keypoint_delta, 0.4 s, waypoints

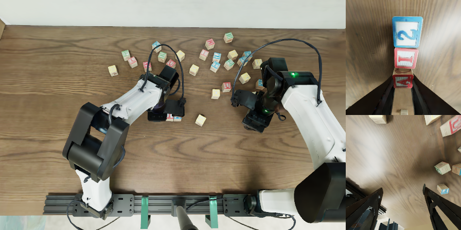R 282 664 220, 0 100 -1, 49 1 87, 79. L -42 761 262, -1 100 1, 0 1 -100, 29. Camera 787, 2 95 32, 100 -2 0

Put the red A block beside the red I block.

R500500500499501495502501504 L507501498501500532502501473
